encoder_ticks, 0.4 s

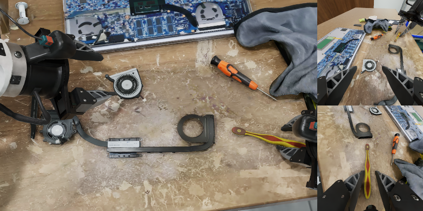R joints -110 -26 84 -119 9 32 37, 340 -235 15, 39 37 -84, 88 -42 22, 30. L joints 53 -56 -51 -80 -9 24 -64, 480 50 65, 13 -74 -66, -99 -17 0, 66. Camera 106 19 790, 39 -7 -92, -17 -99 0
799,1753,3009,691,2154,2413,2472,30,2648,1412,1471,1143,1943,2324,1319,66

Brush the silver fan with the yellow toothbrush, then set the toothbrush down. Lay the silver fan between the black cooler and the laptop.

787,1758,3023,681,2162,2420,2477,32,2648,1413,1467,1140,1941,2322,1319,66
